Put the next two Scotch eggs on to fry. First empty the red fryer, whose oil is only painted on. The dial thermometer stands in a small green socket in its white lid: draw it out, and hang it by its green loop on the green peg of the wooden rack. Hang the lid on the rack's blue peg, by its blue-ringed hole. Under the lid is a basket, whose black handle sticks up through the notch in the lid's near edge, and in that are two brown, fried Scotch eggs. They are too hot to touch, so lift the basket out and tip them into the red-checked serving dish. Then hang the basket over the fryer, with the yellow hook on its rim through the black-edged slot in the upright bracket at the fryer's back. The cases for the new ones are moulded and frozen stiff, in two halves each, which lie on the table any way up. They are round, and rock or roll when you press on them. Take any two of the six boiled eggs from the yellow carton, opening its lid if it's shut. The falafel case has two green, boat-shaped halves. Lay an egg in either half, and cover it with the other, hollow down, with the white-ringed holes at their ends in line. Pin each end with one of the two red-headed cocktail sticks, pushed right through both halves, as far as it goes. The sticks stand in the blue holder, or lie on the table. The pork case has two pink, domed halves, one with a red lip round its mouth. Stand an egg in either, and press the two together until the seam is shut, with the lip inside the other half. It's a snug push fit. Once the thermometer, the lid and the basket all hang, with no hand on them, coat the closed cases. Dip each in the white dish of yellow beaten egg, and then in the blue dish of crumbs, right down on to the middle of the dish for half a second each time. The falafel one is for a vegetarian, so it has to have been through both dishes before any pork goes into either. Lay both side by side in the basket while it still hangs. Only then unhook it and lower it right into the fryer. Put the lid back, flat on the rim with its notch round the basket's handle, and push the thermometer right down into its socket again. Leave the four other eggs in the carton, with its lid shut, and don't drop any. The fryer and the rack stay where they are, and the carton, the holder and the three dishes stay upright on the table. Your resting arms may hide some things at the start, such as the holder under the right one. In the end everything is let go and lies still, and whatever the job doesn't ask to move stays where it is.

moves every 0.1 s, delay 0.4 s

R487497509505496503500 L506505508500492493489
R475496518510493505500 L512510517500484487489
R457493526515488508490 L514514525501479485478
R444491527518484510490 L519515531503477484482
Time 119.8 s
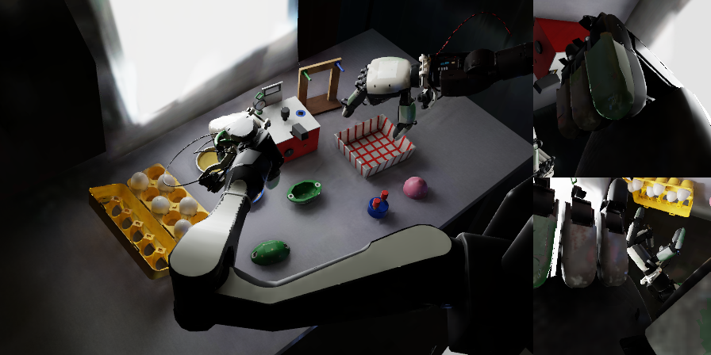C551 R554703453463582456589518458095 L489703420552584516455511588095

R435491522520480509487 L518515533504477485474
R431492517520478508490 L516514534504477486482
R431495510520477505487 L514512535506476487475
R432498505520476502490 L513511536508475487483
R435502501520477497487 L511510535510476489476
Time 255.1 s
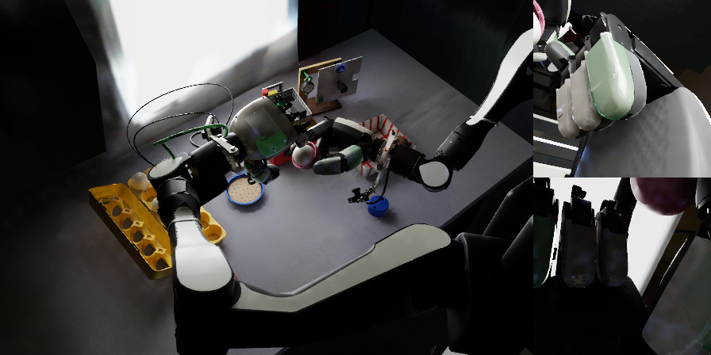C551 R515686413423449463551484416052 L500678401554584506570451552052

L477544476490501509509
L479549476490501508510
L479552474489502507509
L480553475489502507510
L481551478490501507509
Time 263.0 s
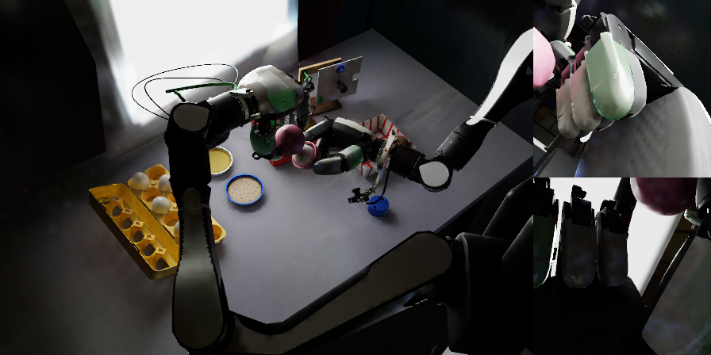C551 R515686413422449463551484416052 L505672410553584487562473574052

hold
L503503503502501496490
L505506504503503491490
L506510501500502493490
L504512500
L505511500
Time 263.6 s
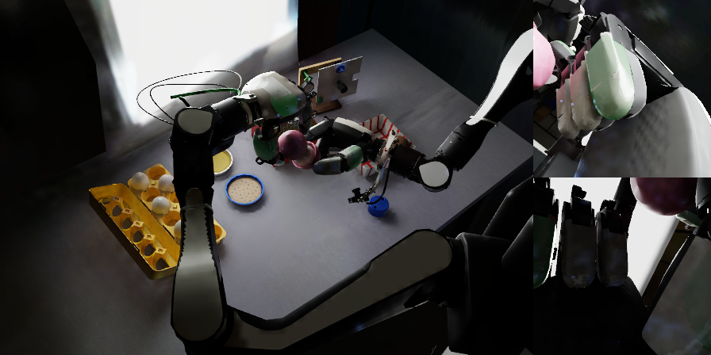C551 R515686413422449463551484416052 L507673410554583487563471572052

L505511500
R500499499 L505509500
R500498498 L504508500
R500497498500500502490 L503506500
R499496499 L503506500
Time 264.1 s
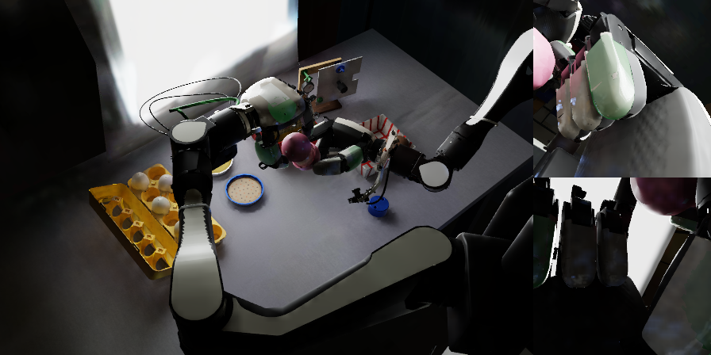C551 R515687413422450463551484416052 L508677411560579487561466571052

R499498497499499501490 L505503502499501501490
R499500495 L507499504500501500490
R499501494500498500490 L509497505
R499502493500498499490 L511495504501502499490
R499500492 L509497502501502497490
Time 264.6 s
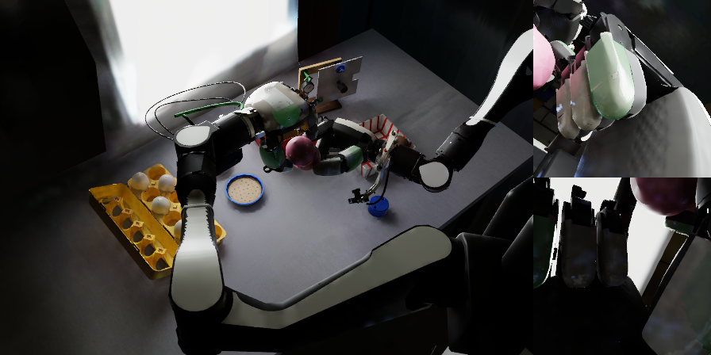C551 R515687412422449463551484416052 L510679411560579486561466572052

R499499492 L507499500502501494490
R499498491499497500490 L506500500503500492490
R498498490500496501490 L505500499502500492490
R498497490500496501490 L507500498502501492490
R498496490500496501490 L510501498502502493490
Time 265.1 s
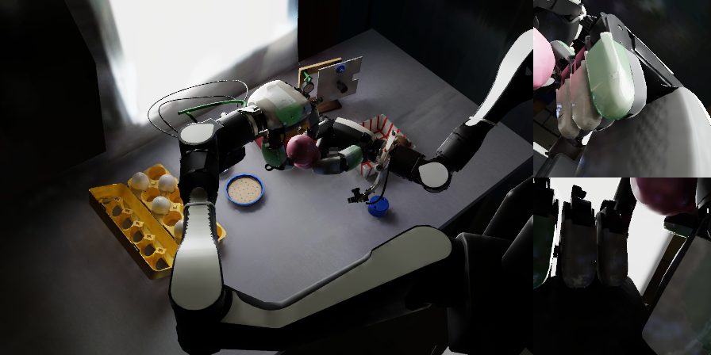C551 R515687414422449464550483415052 L510679412560579489560465571052

R498496489500497501490 L510501498502502493490
R498495489500497501490 L508501499502501493490
R497494489499497502490 L509503498502502492490
R497492489499497502490 L509505497502502493490
R497491490500497502490 L508506497501502493490
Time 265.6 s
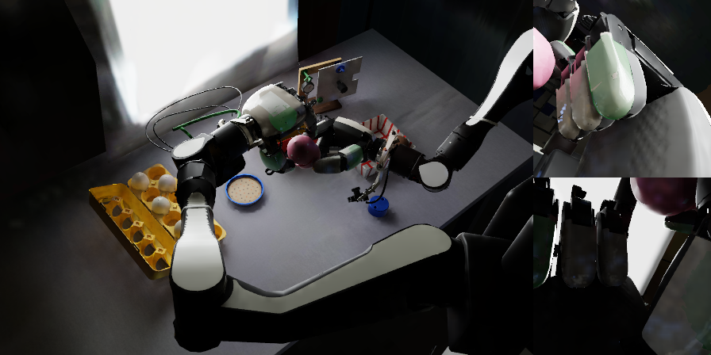C551 R515687414422449464550484415052 L510680412567574494556455570052

R497490490500497503490 L508506497501501494490
R497488490500497504490 L508508498500502496490
R497486490500497505490 L509509497499503498490
R497483491500497506490 L509511497499503499490
R497481491500497506490 L509512496499503500490
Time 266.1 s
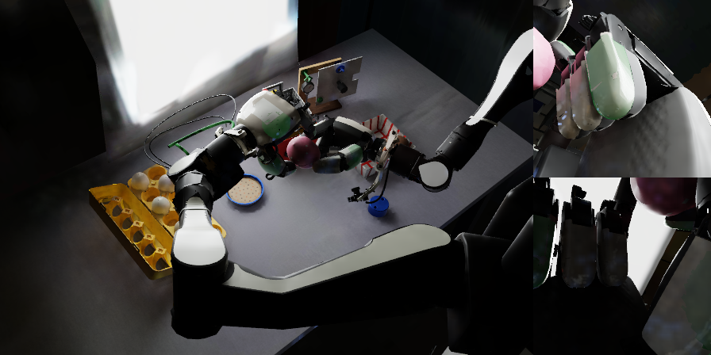C551 R515686414422449464550484415052 L510680412574567499549447569052

R497482491500497506490 L509511496498503501490
R497482491500497506490 L508509496498504503490
R498488494500498504490 L505506498499503503490
R499493497500499503490 L503504499500502502490
R499497498500499501490 L501502499500501501490
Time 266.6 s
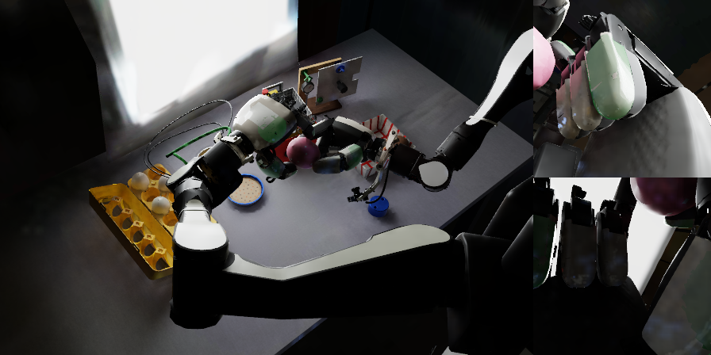C551 R515686413422449463550484415052 L510681411577564501546444569052

R500501500500500500490 L499500500501500501490
hold
hold
hold
hold
hold
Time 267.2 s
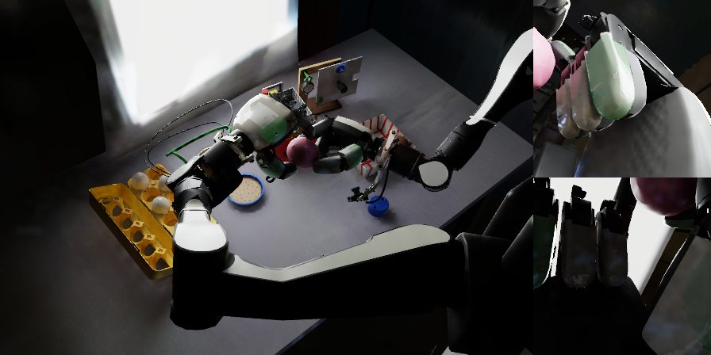C551 R515686413422449463551485415052 L510680411577564500547444568052

R498492495499499503490 L505505499499502501490
R497485492499498505490 L510509497498503501490
R496480490499497507490 L512512497497504501490
R496475488499496508490 L514514496496505501490
R495471487500496509490 L515516495496505502490
R495468485500496510490 L517517494496506503490
R495469486500496510490 L517516494496506502490
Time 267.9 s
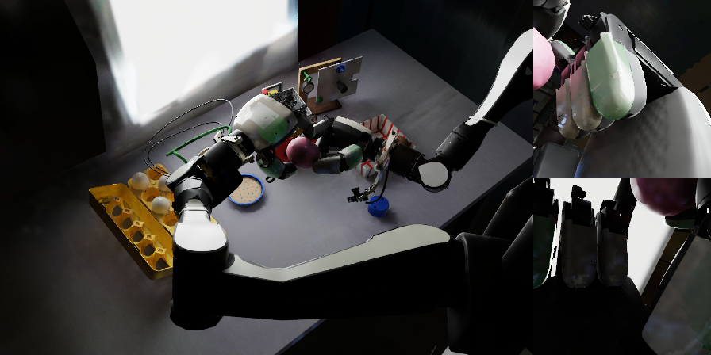C551 R515686413422449463550485415052 L510681411576565501547444568052

R496469486500496510490 L516516494496506502490
R496469486500496510490 L516516494496506502490
R496470486500495510490 L516515494496506502490
R496469486501495511490 L517515494496506502490
R496469486501496511490 L516516495496506502490
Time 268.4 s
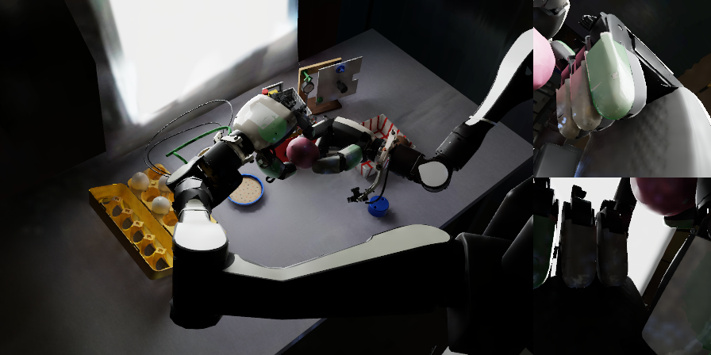C551 R515686413422449464550483415052 L510681412576564500547444569052

R496470486501496510490 L516516495496506502490
R496470486501495510490 L516516495497505503490
R496469486501495511490 L516515494497505503490
R496469486501496511490 L516515494496506502490
R495470485500495510490 L516516494496506502490
R495470485500495510490 L516516494496506502490
R497478490501496508490 L511511495497504502490
R498486494501498505490 L505506497498503502490
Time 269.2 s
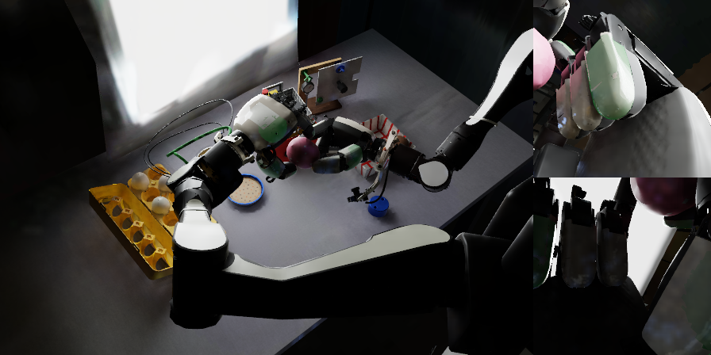C551 R515686413422449464550483415052 L510681412576565501547444568052

R499491496501498503490 L503504497499502501490
R500496497501499502490 L502502498500501501490
R500496497 L502502498
R499496498 L502502498
R499495498501499501523 L502503499
R499495498501499501523 L502503499
R499495498501499501518 L502502499
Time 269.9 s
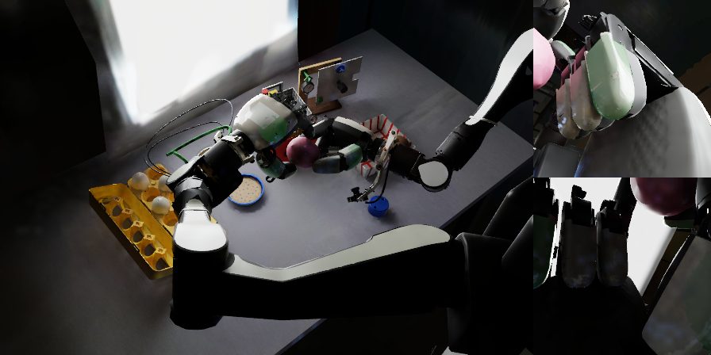C551 R515686413422449464550484415052 L510681412576565501548444568052

R500499499500500500511 L502500500
R501502501500500499508
R501502501500500499506
R500502501500500499505
L501498500
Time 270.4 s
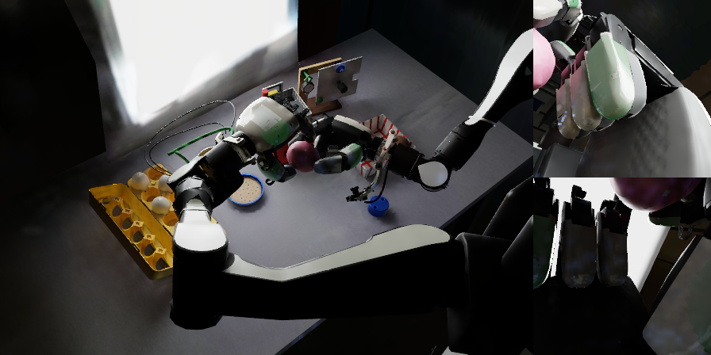C551 R514684412424447462552486416062 L510683411574567499550446568052

R500502501
R501502501
R501502501
hold
hold
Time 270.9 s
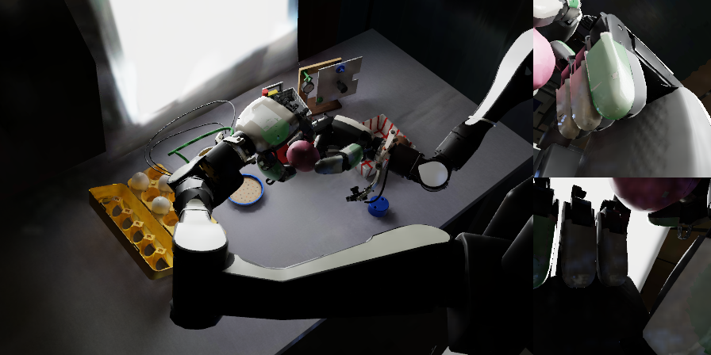C551 R514684412424447462552486416064 L510682411575567499549446568052

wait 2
R509491506
R519481511
R523477516512497498500 L492507508498498502490
R523477519523493497500 L484514517497496505490
R517489519528493492500 L472524528495493511490
R512500516530494489500 L458531538493489515490
R508507510528493487500 L449534543492486517490
R507514507526493484500 L453531543493487515490
R508516511526495484500 L458530542493489515490
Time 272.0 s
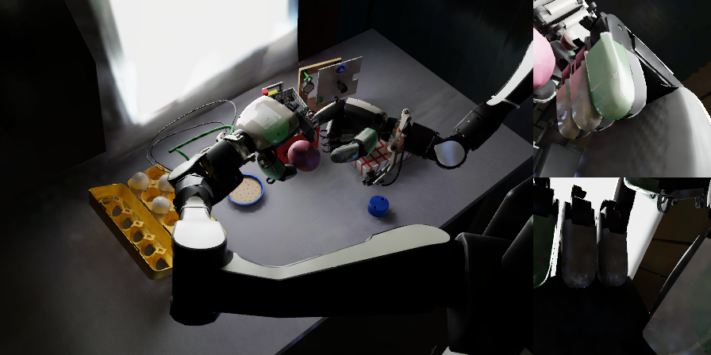C551 R523678418424464446558501418064 L510686414573569495552450569052

R510514513526494484500 L461531541493490514490
R512513513526493485500 L460531542493490514490
R514512513526493485500 L459531542493490515490
R516510514526492486500 L460530543493490515490
R517508513524490487500 L462529542493490514490
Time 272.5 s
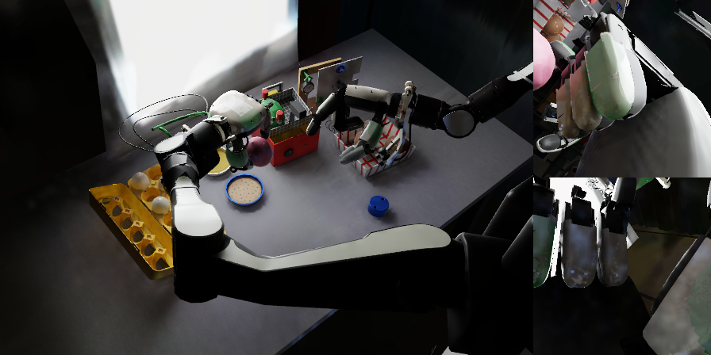C551 R526686420430515430571520433065 L486702433551586498545475585052

R519505515525489488500 L469529536495492512490
R520504516526489488500 L476528530496493510490
R520500517526488489500 L488528518497496505490
R519497515525487490500 L497529509498499502490
R518494516525486492500 L501524502
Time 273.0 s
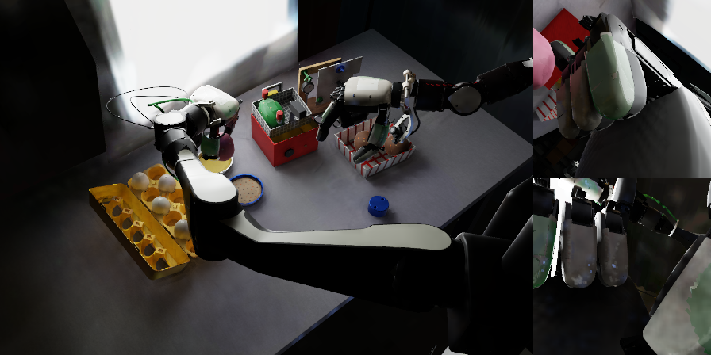C551 R534692426451562439586526457065 L466716450531595494533495594052

R518493516525485492500 L501518500
R518491516525484493500 L500511499499500501490
R517489516525484494500 L500508499
R515487513523484496500 L501507498
R514486512524482496500 L502506498
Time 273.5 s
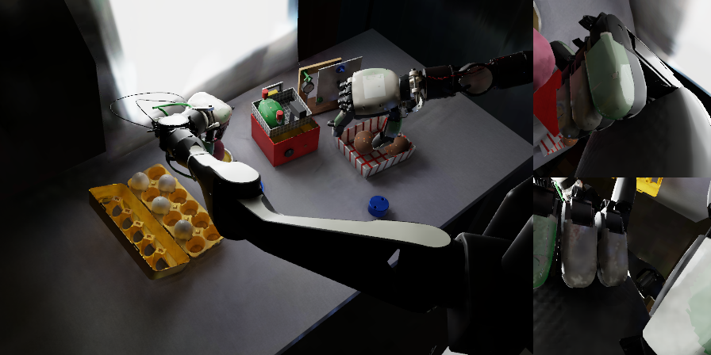C551 R543692434477592468597522491065 L463727454527596493531498595052

R512484510523482497500 L501506498
R510482508522481499500 L500506498
R507485504518484500500 L500506498
R506488502513488500500 L500506498
R503494501507494500500 L500506498
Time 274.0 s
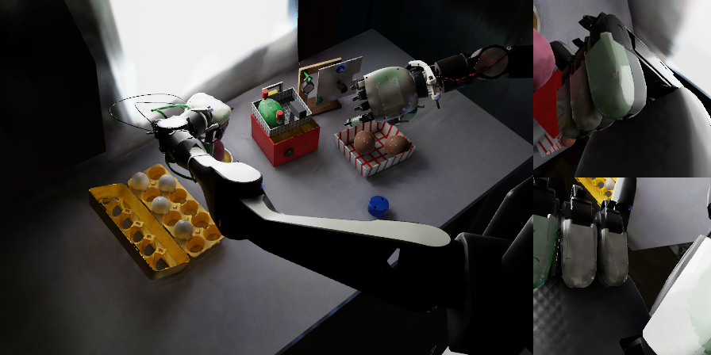C551 R550686441489599509595508530065 L463727455528596494530497595052

R501497501 L500506498
L500506498
L500506498
L500505498
L500505498
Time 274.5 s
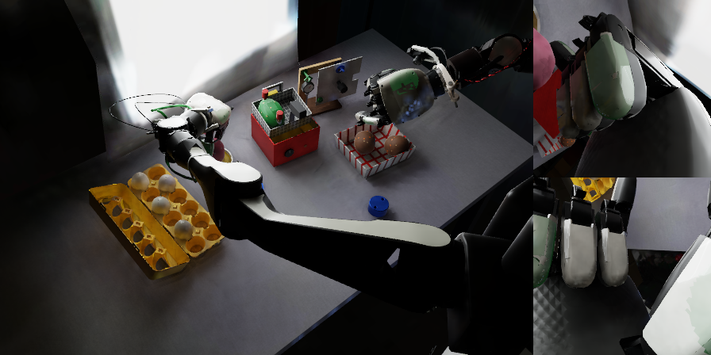C551 R552682442486596526588500547065 L463727455528596494530497595052

L500505498
L500505498
L499492497
L498478496
L507476485499511501490
L516476476501521499490
L523483466501528498490
L528490462501531498490
L530493462500531497490
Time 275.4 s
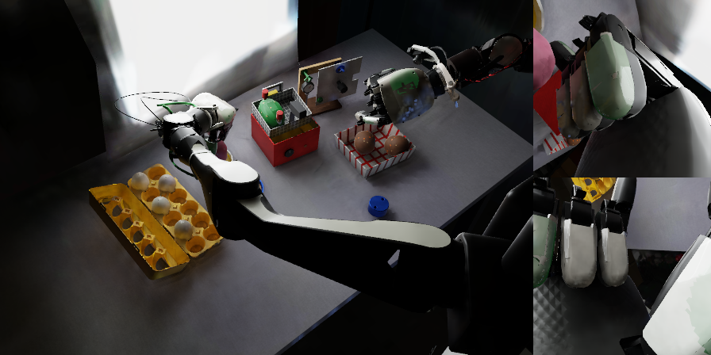C551 R552682442486596526588500547065 L466724453525596489536502593052

L530495463499530497490
L520507476500520498490
L511519489500510498490
L503520496499503499490
L501514499
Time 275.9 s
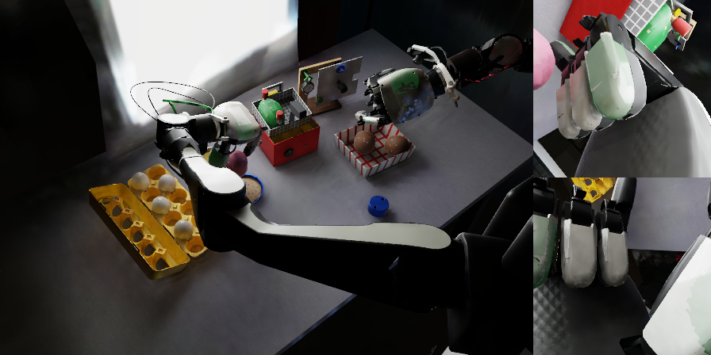C551 R552682442486596526588500547065 L480720436517596477578501562052

L501507501
L501506500
L501506499
L500505499
L500505500
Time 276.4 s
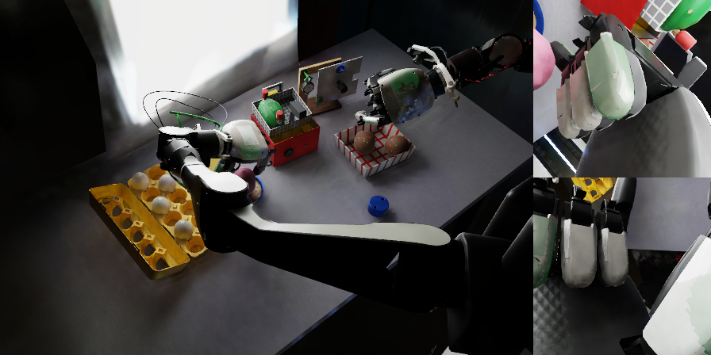C551 R552682442486596526588500547065 L482727433517596476583499555052

L500505500
L500505499
L500505499
L500505500
L500505500
L500505500
L500505500
L499492499
L497480499499500502490
L503468507501502503490
L509459515505505503490
L518451526508509504490
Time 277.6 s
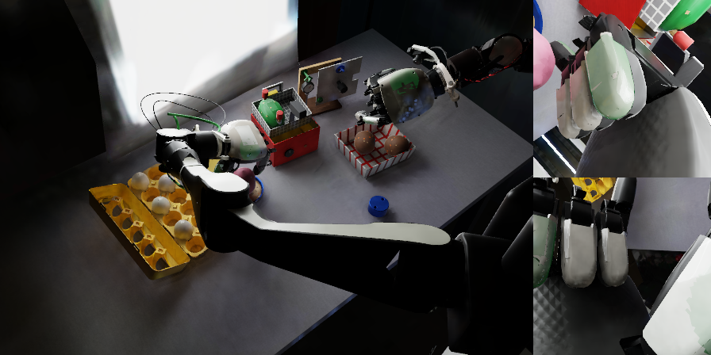C551 R552682442486596526588500547065 L482726433517596476583499555052

L526449531509511505490
L526445533511511507490
L525443532511511508490
L522443532513511511490
L519443533514510513490
